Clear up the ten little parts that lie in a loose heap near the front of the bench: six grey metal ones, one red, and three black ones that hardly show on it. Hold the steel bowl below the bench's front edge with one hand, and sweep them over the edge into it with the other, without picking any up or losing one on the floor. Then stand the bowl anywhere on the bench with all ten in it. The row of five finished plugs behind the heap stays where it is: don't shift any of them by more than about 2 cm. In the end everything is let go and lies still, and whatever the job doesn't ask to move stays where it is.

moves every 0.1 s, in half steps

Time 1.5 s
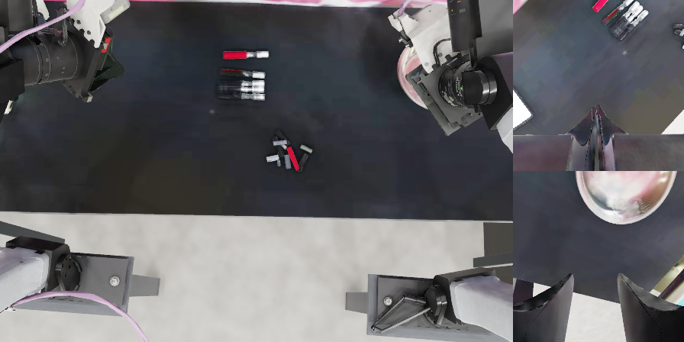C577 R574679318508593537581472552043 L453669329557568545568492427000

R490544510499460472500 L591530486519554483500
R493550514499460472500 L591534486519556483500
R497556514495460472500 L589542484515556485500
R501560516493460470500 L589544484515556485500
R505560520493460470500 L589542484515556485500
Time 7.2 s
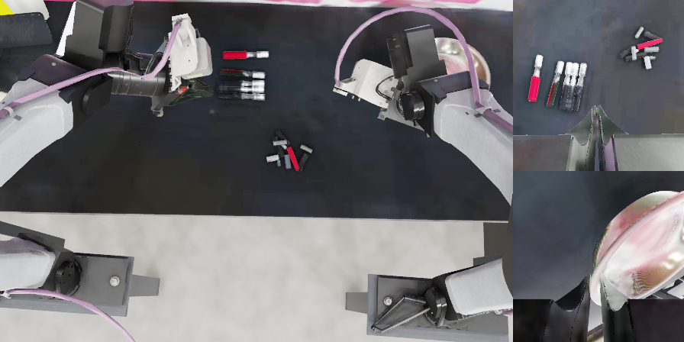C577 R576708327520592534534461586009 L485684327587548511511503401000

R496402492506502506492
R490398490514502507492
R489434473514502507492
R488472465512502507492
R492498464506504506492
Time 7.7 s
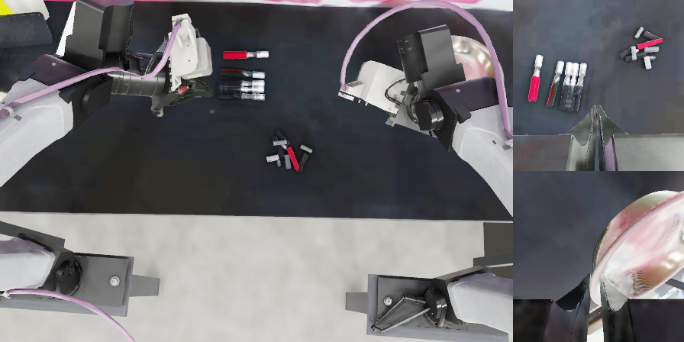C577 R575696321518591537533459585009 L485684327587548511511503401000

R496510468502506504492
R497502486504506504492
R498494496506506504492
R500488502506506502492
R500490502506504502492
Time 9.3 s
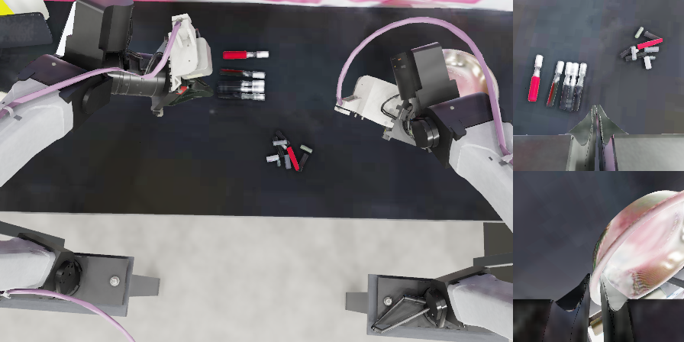C577 R573698316517591537532460586009 L485684327587548511511503401000

R442486429504496502492
R432486409504496502492
R425486404506498504492
R425488402506500504492
R425490402506504506492
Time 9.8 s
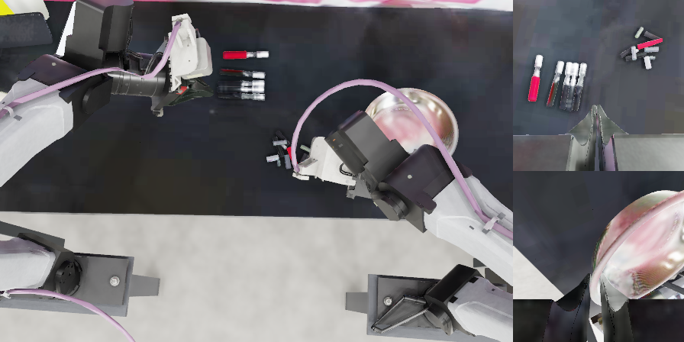C577 R556697296512592537518461590009 L485684327587548511511503401000

R425490402508506506492
R425490404508508508492
R421488406508508508492
R413486408508510510492
R407484408509510512492
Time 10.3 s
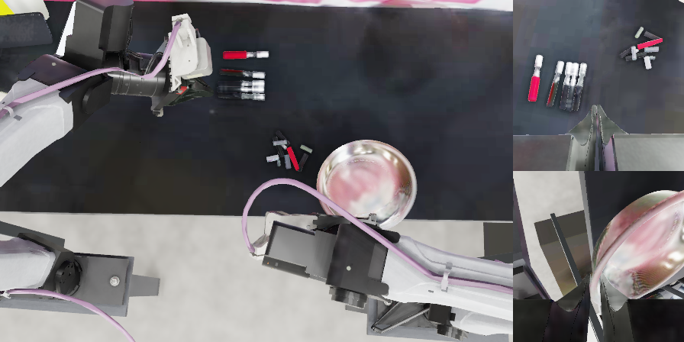C577 R541697276510592538507461592009 L485684327587548511511503401000

R405484406509508514492
R405484406507508512492
R405486404505506512492 L518506499502508496500
R405488402505504512492 L538512496504516490500
R407504402502500510492 L562524491503526484500
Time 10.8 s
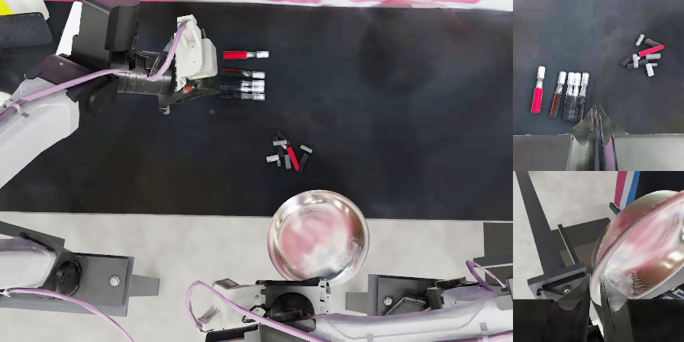C577 R521696252504591541500459591009 L489684327589544509507507400000

R411522404500498508492 L575534486503534482500
R434556427500502506492 L585538482501538480500
R453580448500506504492 L587538480503540478500
R475598475500510502492 L589530482505542476500
R492608490500508500492 L589522486507542476500
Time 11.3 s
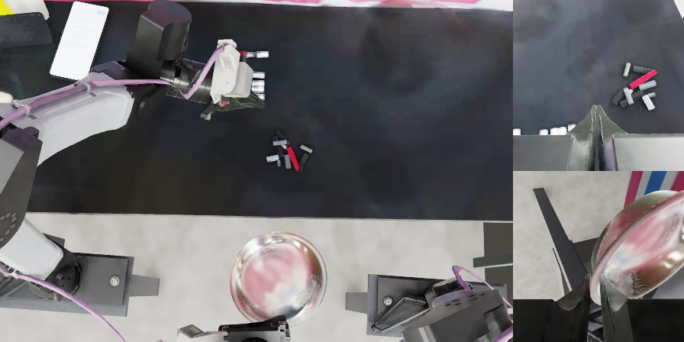C577 R508710240498591541500459591009 L507694324594531487483511402000

R510614500502508496492 L594512493509542474500
R516616503502506494492 L594508497513542471500
R515600521502506494492 L588514496513542471500
R516582541502504492492 L582522494513542471500
R513542567502504492492 L562532497509530478500
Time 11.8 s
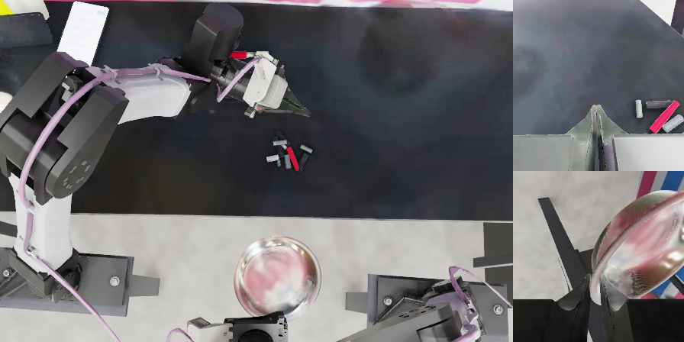C577 R509730241498591540501460591009 L523700323592517465462521410000

R512512588504502492492 L544540498505520486500
R510496588504500494492 L522544501500510494500
R504486580504496496492 L514542507
R497478562504494500492 L510530510
R490476547502494502492 L509518512
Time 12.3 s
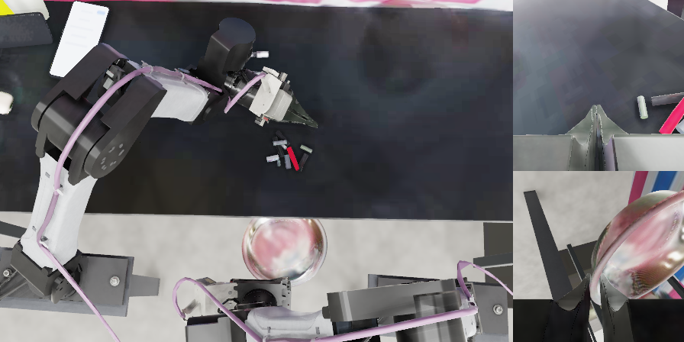C577 R512733256504592540502460592008 L528710321590512458456524414000

R491480528502496504492 L511506512
R493484518 L511500513
R495486512 L511498513
R493488512 L511496513
R493488512 L509496514
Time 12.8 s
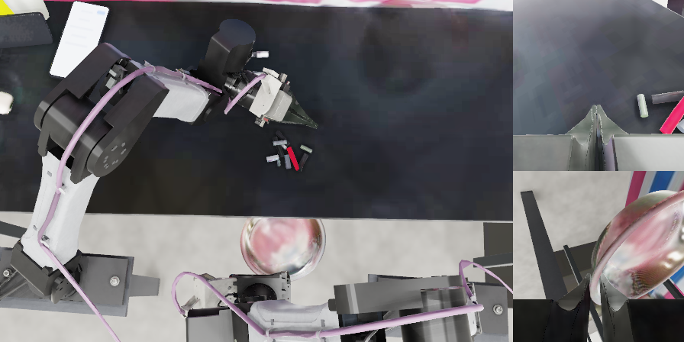C577 R511732258503592540500460592008 L528711321590512457456524414000

R492488510 L509498512
R494490508 L509498512
R494490508 L509498514
R494490508 L509498512
R494490508 L509498512
R494490508 L509498514
R496492508 L509498514
R496494504 L509498514
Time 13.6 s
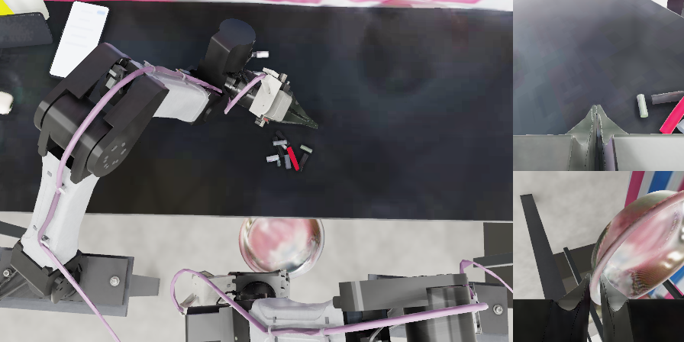C577 R511731259501591541501459591008 L528710321590512457456524414000

R498498502 L509498514
L509498514
L506498510
L504500506
L502502504
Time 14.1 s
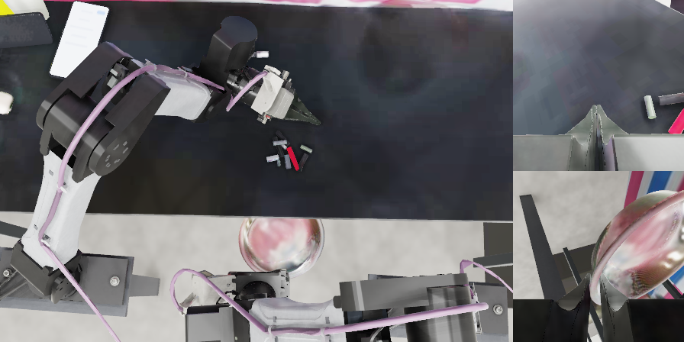C577 R511731259501591541501459591008 L529710322590512457456526414000

hold
hold
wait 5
L500516498
L500530494
L497522482
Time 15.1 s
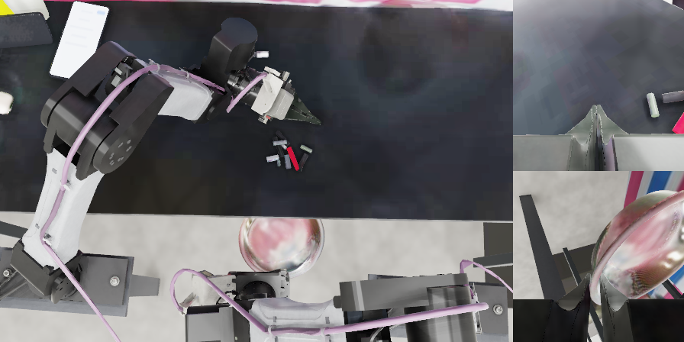C577 R511731259501591541501459591008 L529711322590511457456528415000

L494514468
L489514446496500506500
L487514429494502506500
L484514417492502508500
L484514417492500508500
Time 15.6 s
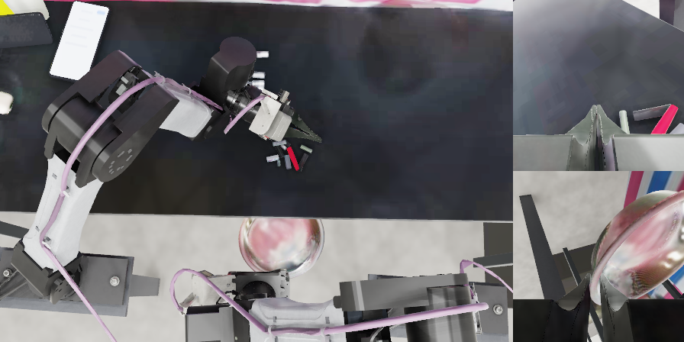C577 R511731259501591541501459591008 L529711313588510454454531417000

L482514419492498510500
L482512421490498510500
L480512421490496510500
L480512421490496510500
L480512421490494510500
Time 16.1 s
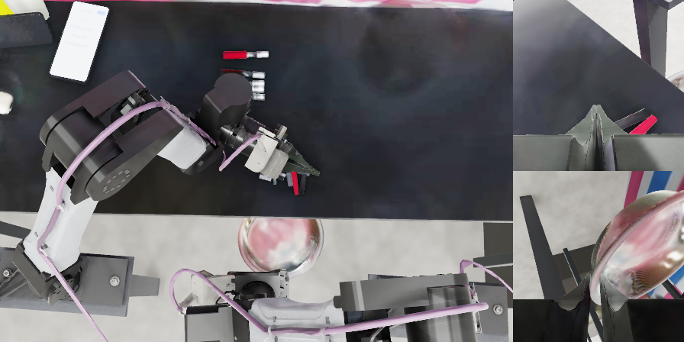C577 R510731259501591541501459591008 L528711298588510453452531418000

L482512423492494510500
L480512425492494510500
L480512425492494510500
L481512433492494510500
L481512441492492510500
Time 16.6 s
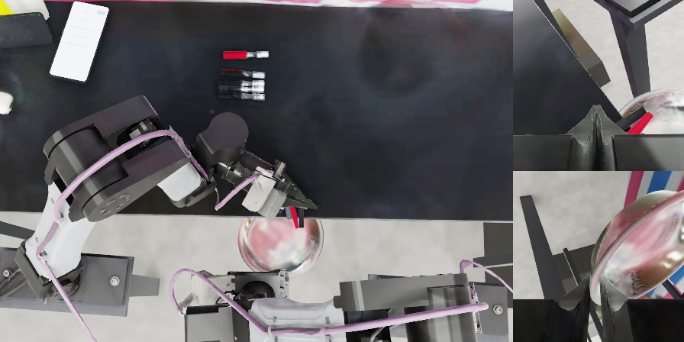C577 R510731259501591541501459591008 L527711284587510452452531418000

L479512447492492510500
L479512449492492510500
L479512449492494510500
L480508451494494508500
L482504453496496506500
